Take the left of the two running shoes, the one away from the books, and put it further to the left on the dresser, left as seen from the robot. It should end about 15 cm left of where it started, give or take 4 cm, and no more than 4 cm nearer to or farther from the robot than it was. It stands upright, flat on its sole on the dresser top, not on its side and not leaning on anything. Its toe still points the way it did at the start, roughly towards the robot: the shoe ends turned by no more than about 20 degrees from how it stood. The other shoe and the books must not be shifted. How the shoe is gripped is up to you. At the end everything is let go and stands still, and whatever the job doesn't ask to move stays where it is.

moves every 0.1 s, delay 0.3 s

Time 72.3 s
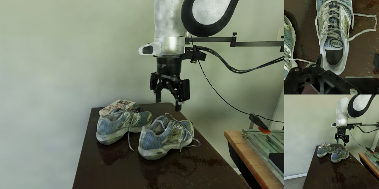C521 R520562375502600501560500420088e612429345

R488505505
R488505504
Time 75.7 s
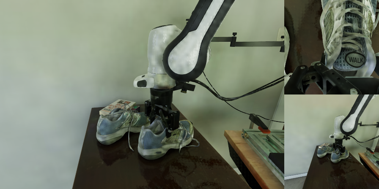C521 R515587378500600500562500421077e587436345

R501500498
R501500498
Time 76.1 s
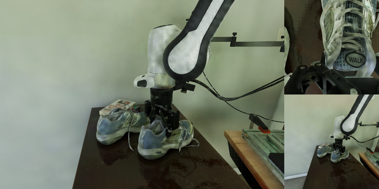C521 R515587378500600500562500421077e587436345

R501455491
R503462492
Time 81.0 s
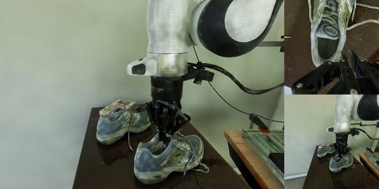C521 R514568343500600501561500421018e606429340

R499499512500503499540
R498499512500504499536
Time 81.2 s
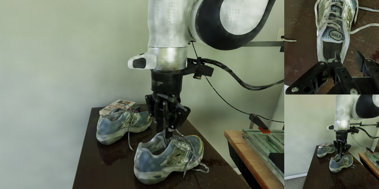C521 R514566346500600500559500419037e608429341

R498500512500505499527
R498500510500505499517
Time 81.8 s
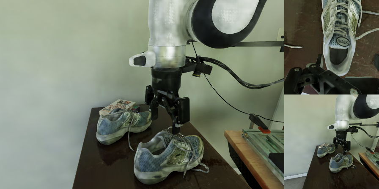C521 R514566351500600500554500416088e608429341

R497501503
R497501503
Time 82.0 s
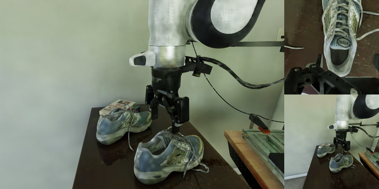C521 R515566352500600500553500415088e608429341

R497501503
R498502502
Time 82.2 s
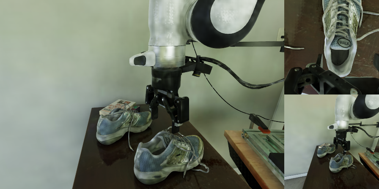C521 R515566352500600500553500415088e608429342

R498502501
R499503500
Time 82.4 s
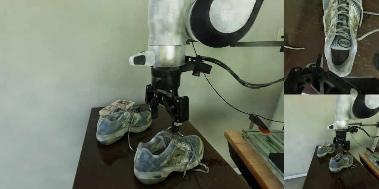C521 R514566352500600500553500415088e608429342

R499502500
hold
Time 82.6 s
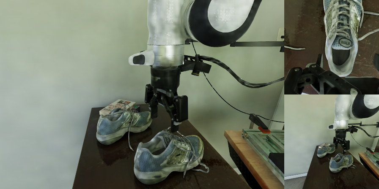C521 R514566353501600500552500415088e608429342

hold
hold
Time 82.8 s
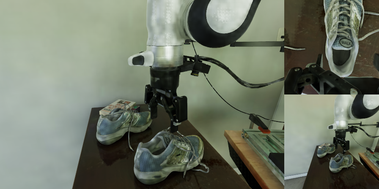C521 R514566353501600501552500415088e607429341

hold
hold
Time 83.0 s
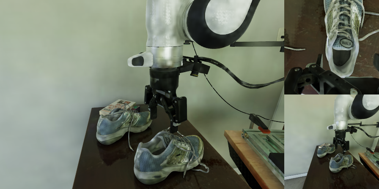C521 R514567353501600501552500415088e606429341

R500514499
R500529499
R499533499
R498542499
R499547498
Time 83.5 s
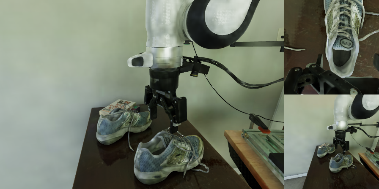C521 R514567353502600501552500415088e605430341

R499543497499498502500
R499538497499498503500
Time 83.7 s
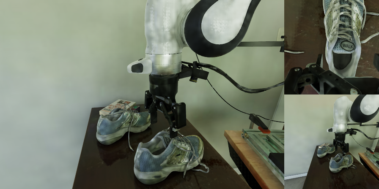C521 R514572353503600501551499414088e602430341

R499528497499498503500
R499519498500498503500
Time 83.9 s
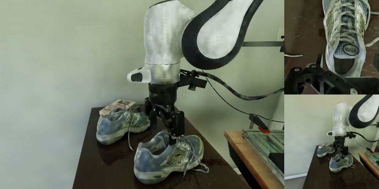C521 R514578353503600501551499414088e597432340

R499510499500498503500
R498504499500498503500
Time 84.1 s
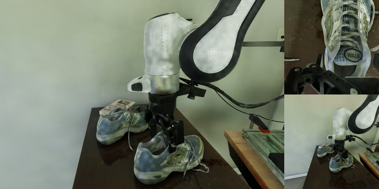C521 R514584353503600500551499414088e592434340

R498501498499498503500
R498501498499498503500
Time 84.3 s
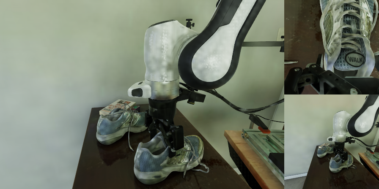C521 R514586353503600501551499414088e589435339

R498501498499498503500
R498501499500498503500
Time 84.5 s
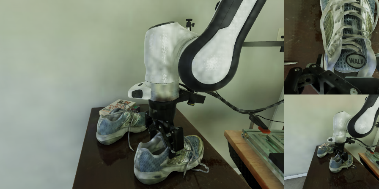C521 R514587353503600501551499414088e589435339

R500501499500498502460
R502501500500499501460
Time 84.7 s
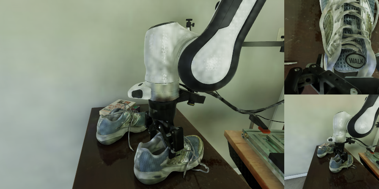C521 R514587353503600500551499414088e589435339

R503501500500499501460
R502501501500500500460
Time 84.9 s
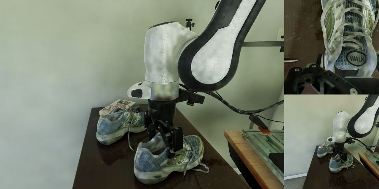C521 R513587353501600500551500414086e589435339

R502501501500500500460
R502501501500500500460
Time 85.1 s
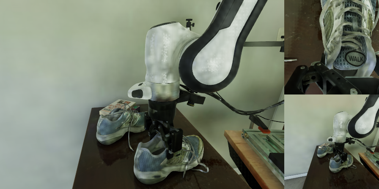C521 R513587353501600500552500415077e589435339

R502501501
R502501501
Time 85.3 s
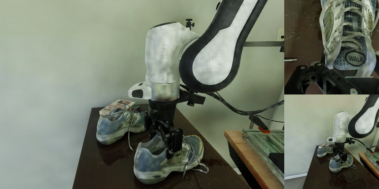C521 R513587353501600500552500415077e589435339

R502501501
R502501501
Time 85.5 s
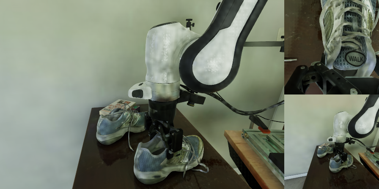C521 R513587352501600500552500415077e589435339

R502478500
R502455498
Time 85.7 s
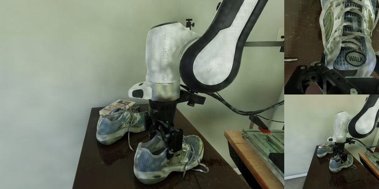C521 R513587352500600500552500415077e589435339

R502455498
R501459498
R501470498
R502481499
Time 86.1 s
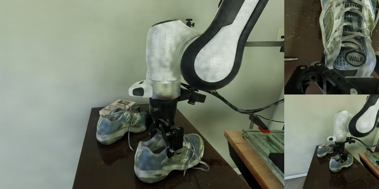C521 R514584353500600500553500415077e591434340

R502487499
R501490499
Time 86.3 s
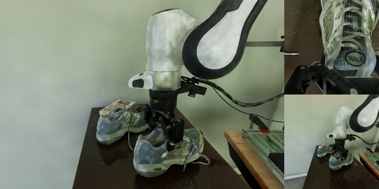C521 R513580352499600499554500416077e595432340

R499492499
R498495498
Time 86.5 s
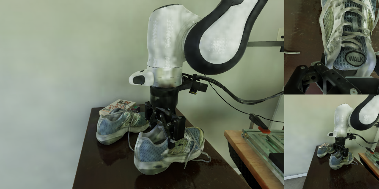C521 R514578352500600500554500416077e598432340

R497498498
R497500498
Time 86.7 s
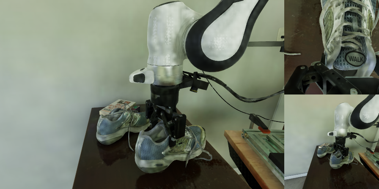C521 R514577353501600500553500415077e599431341

R498501499
R498501500
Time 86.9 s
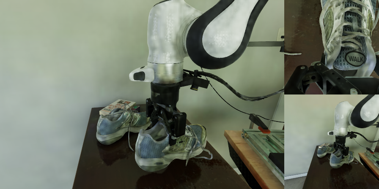C521 R514576352501600500552500414077e600431341

R498501501
R498501501
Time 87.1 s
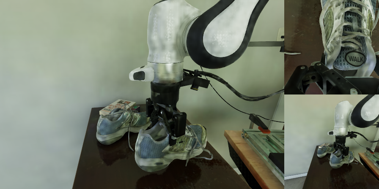C521 R514575352501600500552500414077e600431341

R498501501
R498502501
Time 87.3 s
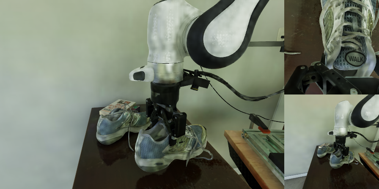C521 R514575352501600500552500414077e600431340

R499502501
R499502501
R499502501
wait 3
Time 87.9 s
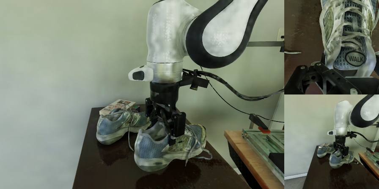C521 R514575352501600500552500414077e600431340

hold
hold
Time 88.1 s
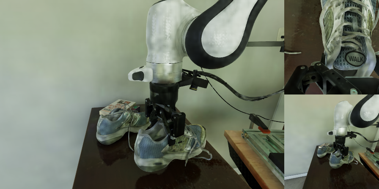C521 R514576352501600500552500414077e599431340

hold
R501500492500497500490
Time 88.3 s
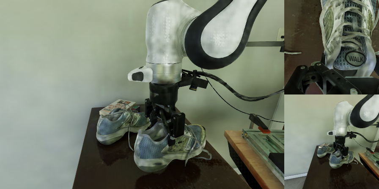C521 R514576352501600500552500414077e599431340

R500500484500495500490
R500500476500492500490
R501500471500491500490
R502503471499491500490
R502507474499492500490
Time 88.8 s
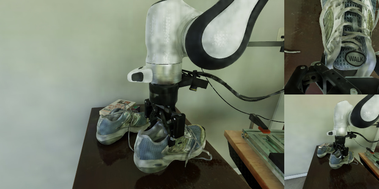C521 R513576350501600501553500415077e599431340

R503514481499493500490
R503519486499495501490
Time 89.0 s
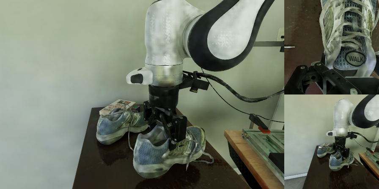C521 R513576346501600501557500418077e599431339

R502517491499496501490
R500518494499497502490
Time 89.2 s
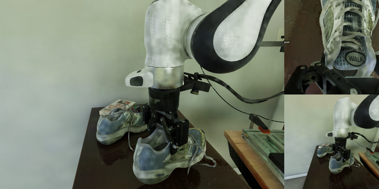C521 R513576343501600501559500420077e598431338

R499517495499498502490
R499516495499499503490
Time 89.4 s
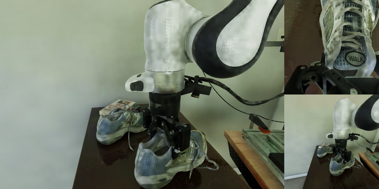C521 R514578341502600501561499421077e597432338

R499514495498499503490
R499512494498499503490
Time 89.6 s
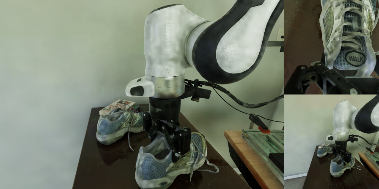C521 R514581341503600501562499421077e595432337

R499511494498499503490
R499511495498499503490
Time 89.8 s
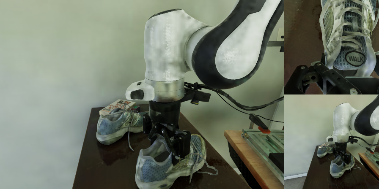C521 R514583341503600502562500421077e593433337

R499511495498499503490
R499509495498499502490
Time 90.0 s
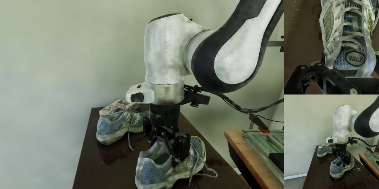C521 R514584341503600502562500421077e592434337

R499506496498499502490
R499504496498499503490
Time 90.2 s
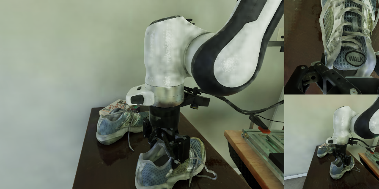C521 R514585341503600502562500421077e591434337

R498503496498499503490
R498503496499499503490
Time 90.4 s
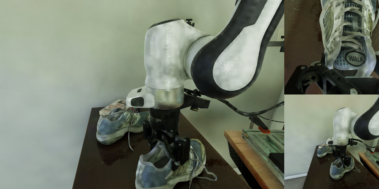C521 R514587341503600501562499421077e590434336

R498503496499499503490
R500503496
R502502498
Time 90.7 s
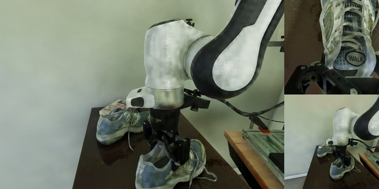C521 R514587341503600501562499421077e590435336

R503502498
R503502498
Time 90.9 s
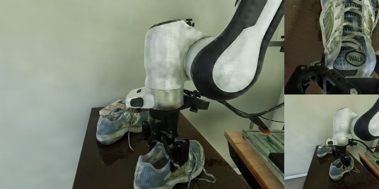C521 R513587340501600501562500422077e589435336

R503502498
R503502499
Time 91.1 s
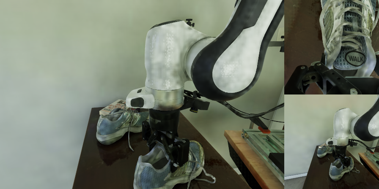C521 R513587340501600501562500422077e589435336

R503502499
R503502499
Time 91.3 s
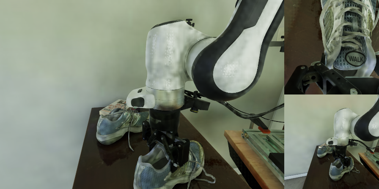C521 R513587340500600500562500422077e589435336

R503502499
R503502499
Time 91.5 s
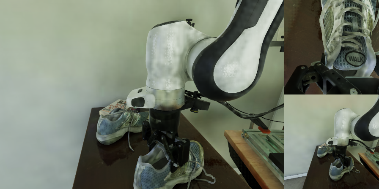C521 R513587340500600500562500422077e589435336

R503502499
R503502499500499499514
R503502499500499499511
R503502499500499499511
R503502499500500499505
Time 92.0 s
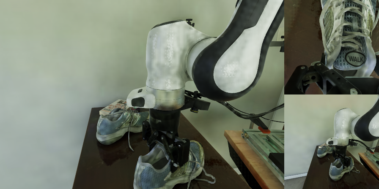C521 R513587340500600500562500422077e589435336

R502501501
R501500502
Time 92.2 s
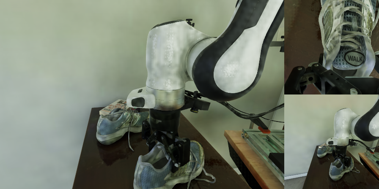C521 R513587340500600500563500422085e589435336

R500500502
hold
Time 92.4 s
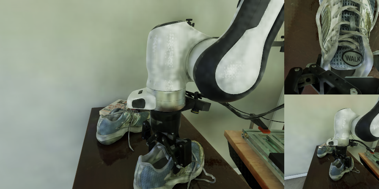C521 R514587339500600500563500422088e589435336

hold
hold
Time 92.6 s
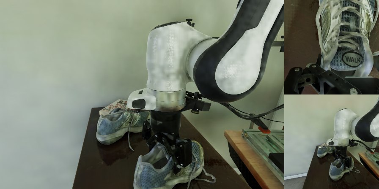C521 R514588339501600500563500422088e589435336

hold
R500476500
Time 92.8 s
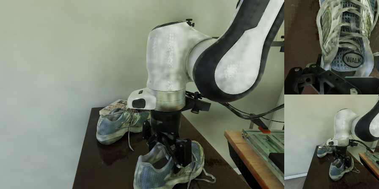C521 R514587340501600500563500422088e590435336

R500453500
R500430500
R501414502
R503431503
R506454504
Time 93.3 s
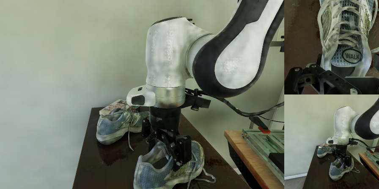C521 R513583339501600500563499422088e593433337

R508478505
R508494505502502498500
